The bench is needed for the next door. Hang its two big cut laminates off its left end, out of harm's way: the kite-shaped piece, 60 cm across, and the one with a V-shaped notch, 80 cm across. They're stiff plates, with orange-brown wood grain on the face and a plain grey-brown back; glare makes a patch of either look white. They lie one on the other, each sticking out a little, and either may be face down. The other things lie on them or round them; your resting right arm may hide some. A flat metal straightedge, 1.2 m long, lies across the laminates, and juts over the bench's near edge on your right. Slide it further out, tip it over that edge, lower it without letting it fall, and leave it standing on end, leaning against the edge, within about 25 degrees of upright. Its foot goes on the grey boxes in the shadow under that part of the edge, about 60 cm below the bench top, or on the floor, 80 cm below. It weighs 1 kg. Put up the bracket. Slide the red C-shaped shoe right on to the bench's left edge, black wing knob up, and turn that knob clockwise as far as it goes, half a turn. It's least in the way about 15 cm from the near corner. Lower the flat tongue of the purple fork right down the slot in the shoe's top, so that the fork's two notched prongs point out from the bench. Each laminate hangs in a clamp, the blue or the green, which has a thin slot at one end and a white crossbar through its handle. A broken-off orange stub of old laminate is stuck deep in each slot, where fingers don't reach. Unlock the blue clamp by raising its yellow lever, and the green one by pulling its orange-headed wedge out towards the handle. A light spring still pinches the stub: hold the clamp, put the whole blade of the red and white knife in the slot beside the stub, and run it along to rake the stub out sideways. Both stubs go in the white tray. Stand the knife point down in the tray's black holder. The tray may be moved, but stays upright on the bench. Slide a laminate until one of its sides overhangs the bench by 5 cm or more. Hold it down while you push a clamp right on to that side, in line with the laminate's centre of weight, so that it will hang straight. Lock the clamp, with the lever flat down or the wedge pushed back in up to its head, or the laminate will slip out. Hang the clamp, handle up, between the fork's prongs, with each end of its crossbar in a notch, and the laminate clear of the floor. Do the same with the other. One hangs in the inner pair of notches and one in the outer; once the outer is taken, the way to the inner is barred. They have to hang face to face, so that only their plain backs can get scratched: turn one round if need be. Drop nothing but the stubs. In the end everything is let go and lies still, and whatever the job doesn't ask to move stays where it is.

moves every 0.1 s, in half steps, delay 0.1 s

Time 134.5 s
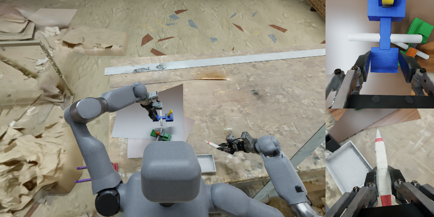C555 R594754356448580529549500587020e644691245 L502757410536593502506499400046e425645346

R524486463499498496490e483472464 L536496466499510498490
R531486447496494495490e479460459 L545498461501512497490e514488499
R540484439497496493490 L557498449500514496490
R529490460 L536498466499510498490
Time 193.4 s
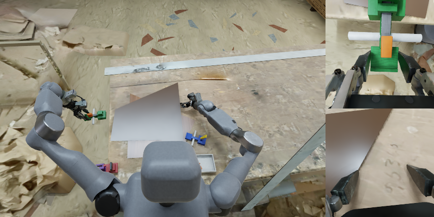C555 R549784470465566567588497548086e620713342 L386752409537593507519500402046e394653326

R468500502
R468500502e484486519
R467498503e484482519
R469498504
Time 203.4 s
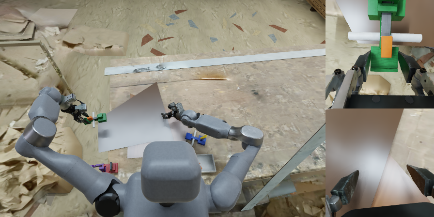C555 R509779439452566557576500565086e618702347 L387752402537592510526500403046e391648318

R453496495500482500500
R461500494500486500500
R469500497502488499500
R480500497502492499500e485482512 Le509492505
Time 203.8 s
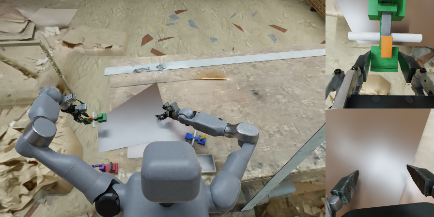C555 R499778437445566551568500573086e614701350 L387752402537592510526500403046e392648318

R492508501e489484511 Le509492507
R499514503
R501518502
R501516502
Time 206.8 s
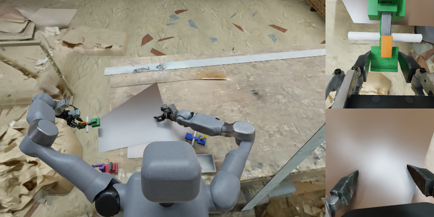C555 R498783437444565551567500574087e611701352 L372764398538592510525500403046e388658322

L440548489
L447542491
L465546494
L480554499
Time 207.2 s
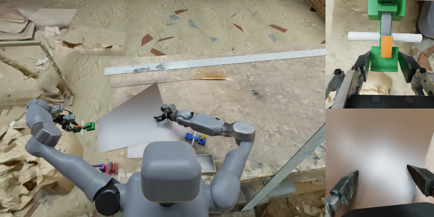C555 R498783437444565551567500574087e611701352 L363774396538592510525500403046e387667325

L496554500
L500546500
L503526501
L512510504e494504491
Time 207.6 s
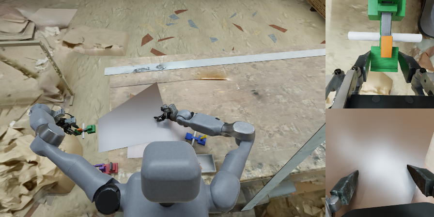C555 R498783437444565551567500574087e611701352 L363783396538592509525500403046e386672327

L520500507e493494488
L523498508
L517498504
L515500500
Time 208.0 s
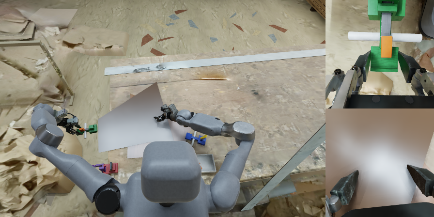C555 R498783437444565551567500574087e611701352 L366783397538592510525500403046e386672326

L515500500
L513502501
L519502503
L521500504
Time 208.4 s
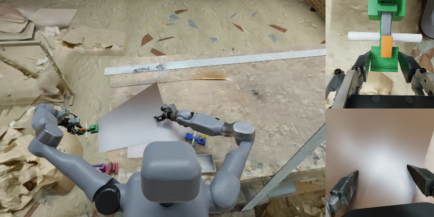C555 R498783437444565551567499574087e611701352 L368783398537592510526500403046e386670325

L514498503
L505500502
Le495506493
Le493506494
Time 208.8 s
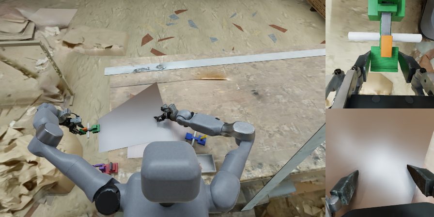C555 R498783437444565551567499574087e611701352 L370783398537592510525500403046e386669325

hold
hold
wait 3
L507500501
L519502503
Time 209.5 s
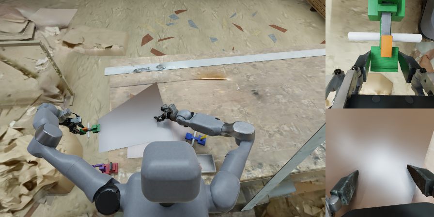C555 R498783437444565551567499574087e611701352 L370783398537592510526500403046e386670325

L526502507
L525502503
L520502503
L513502501
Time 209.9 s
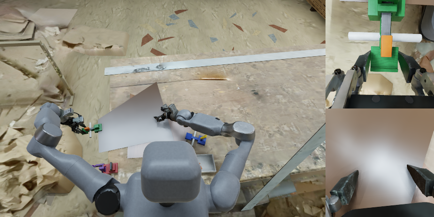C555 R498783437444565551567499574087e611701352 L373783399537592510526500403046e386668325

L519502503
L526500505
L529500503
L522502502
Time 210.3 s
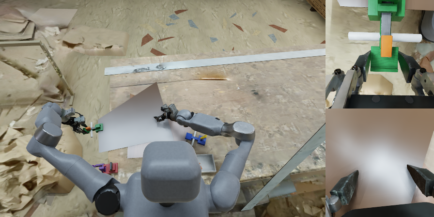C555 R498783437444565551567499574087e611701352 L376783400537592510526500403046e386667325

L513504499
L513504499
L513502499
L513502499
L513504499
L513504499
L513502499
L513502499
L513504499
L513504499
L513502499
L513502499
L513504499
L513506499
L513508499
L513508499499502498514
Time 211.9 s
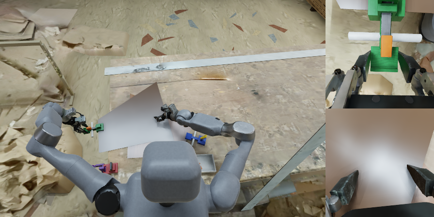C555 R498783437444565551567499574087e611701352 L376783400537592510526500403046e387667325

L513504499499502498511
L511502500500502500509
L504502499
L504502499
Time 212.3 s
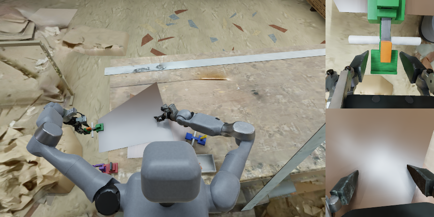C555 R498783437444565551567499574087e611701352 L378783400537592510525500403055e387667325

L501504497
L501502497
L491488495501500491500
L480474493504500483500
L464470497506498483500
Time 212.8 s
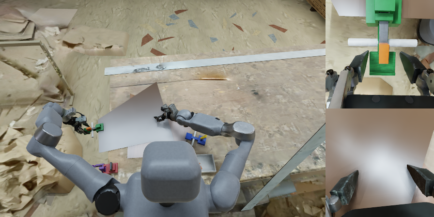C555 R498783437444565551567499574087e611701352 L377781399543590511525500403055e386669324

L467468498506498483500
L479482502505498491460
L487498501502498499460
L500502500500502500460
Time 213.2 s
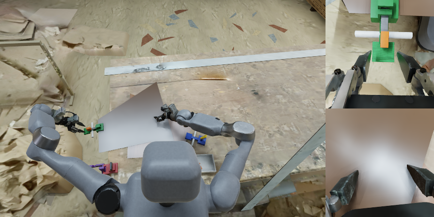C555 R498783437444565551567499574087e611701352 L373777399550586514526500403027e383674323

L500500500500502500473
L501500502500500500486
hold
hold
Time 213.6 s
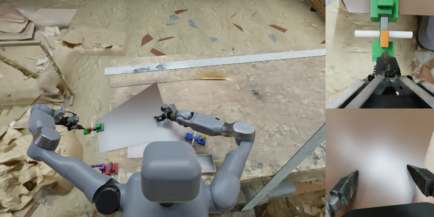C555 R498783437444565551567499574087e611701352 L373777399550586513525500403000e384674323

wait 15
L510502503
L519504505
L525500503
L522498502
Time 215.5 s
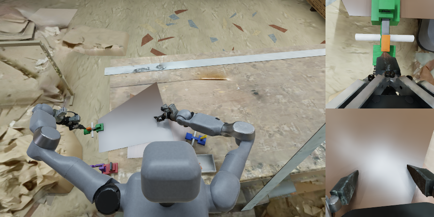C555 R498783437444565551567499574087e611701352 L376777400550586514526500403000e384673323

L520496503
L520496503
L521496504
L521498504
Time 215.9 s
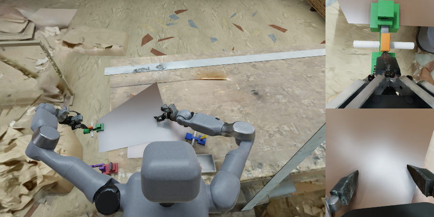C555 R498783437444565551567499574087e611701352 L379777401550586514526500403000e384670322

L521498504
L524498506
L528498506e498500494
L528498506e498500494
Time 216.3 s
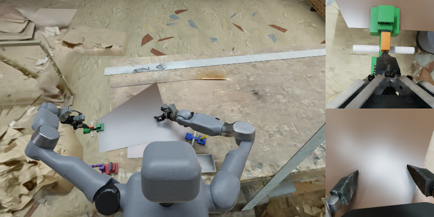C555 R498783437444565551567499574087e611701352 L381777401548587513526500403000e384669322

L531496507
L527498509
L519498505
L517496504
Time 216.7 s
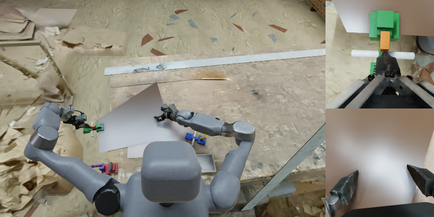C555 R498783438444565551567499574087e611701352 L384778402549586513526500404000e384669321

R499502496 L507482501
R499502496 L500470500
R499502496 L492462501
R499502496 L486462501
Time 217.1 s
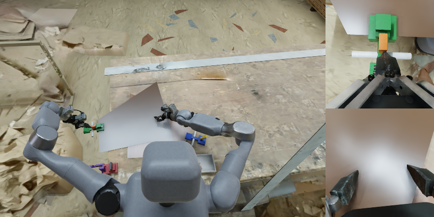C555 R498783438444565551567499574087e611701352 L384773401550586512525500403000e384668320

R499502496 L488476503
R499502496 L492490501
R499502496 L497498499
R499502496
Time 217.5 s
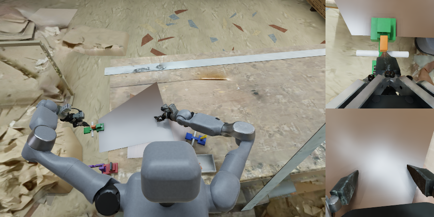C555 R498783438444565551567499574087e612700352 L383770401550586513525500403000e383666318

R499502496
R499502496
R499502496
R499502496
R499502496
R499502496
R499502496
R499502496
R499502496
R503472497 L494484496505500502540
R505442496498498501500 L488470492510498504540
R501422504 L493466492512498504540
R520420512506498504500 L493482488518498508525
R542430509507496506500 L487494484523498510512
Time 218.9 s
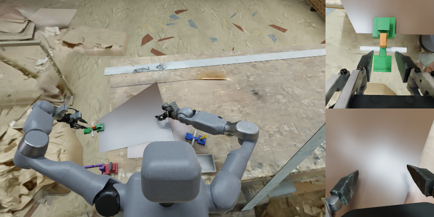C555 R501775435444567549566500575087e615697349 L378765400544587523527512404045e380663308

R549446510505498507500 L494498481519498505505
R554454511505500507500 L499498487519498505500
R557458508507498506500 L497496493523500508500
R564460509506498504500e541474462 L498498490522500506500
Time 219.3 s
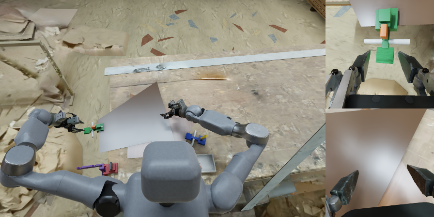C555 R513770436442565549565500576087e623693343 L375766397538585536527528408050e375664293

R564458509507498506500e540476460 L501496493522500506500
R566456510507498506500 L503496497524500507500
R568460508507498506500 L506496498524500506500
R565456511507498506500 L506498493522502506500
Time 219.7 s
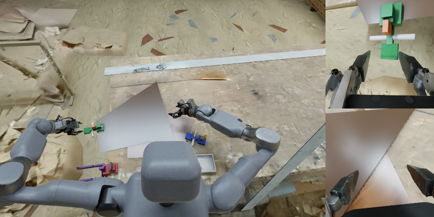C555 R527766435440563549563500578087e631690335 L374765396533579551525545414050e374665281

R566458510507498506500 L501500493522502506500
R567456512507498506500 L503500492520502507500
R569458511506498504500 L503502490520502507500
R570456513507498506500 L503498492522502506500
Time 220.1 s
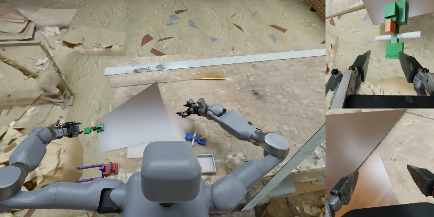C555 R541762435437562548561501579087e637689327 L373764396529572564521560423050e375661276

R567456512507498506500 L503500490520502507500
R569460511508500503500 L505498491520502507500e503496480
R567458512509498505500e520508464 L506494493523502508500e502500478
R567458512507498506500e518510465 L504494494522502506500
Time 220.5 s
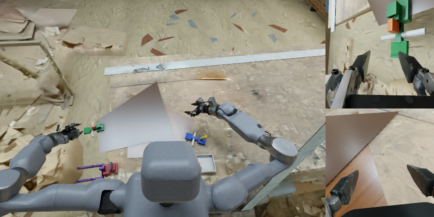C555 R555758435435560547559501581087e641688320 L373763395525562575516573434050e376659273

R572458512507500506500 L505494491520502507500
R569456511509498505500 L503490492521500509500
R569458511509498505500 L505492491521502509500
R569458511509498505500 L506492489520502507500
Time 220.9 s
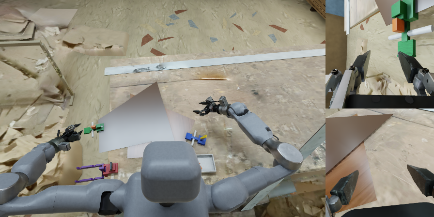C555 R569754435433557547558501581087e644689314 L373761394523551583509584446050e376659270

R571458511508498503500 L504490490522502506500
R572458512506498504500 L507490491521502509500
R541466512506500504500 L504490490525502509500
R517476510507500501500 L507484491530502512500
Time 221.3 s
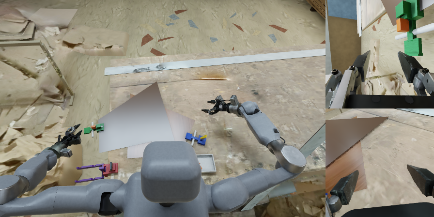C555 R581751435431555547558502582087e645689312 L374757393521536591502593462050e376661270

R496478506 L504508490525500509500
R496480506 L506524493522502506500
R496480506 L501552497512502504500
R494480507 L494568500
